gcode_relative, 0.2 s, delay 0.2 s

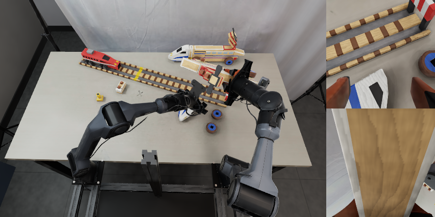R 283 -253 331, 83 37 -43, -54 29 -79, 31. L 324 -183 93, 50 -44 -74, -69 -73 -3, 71. Camera -192 -49 903, 50 3 -86, 3 -100 -2

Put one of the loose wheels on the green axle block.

T1 G91 G1 X0.0 Y0.0 Z0.0 A0.0 B0.0 C0.0 S17.6
T2 G91 G1 X-12.5 Y-16.5 Z-9.3 A-0.4 B0.1 C-1.8 S72.1
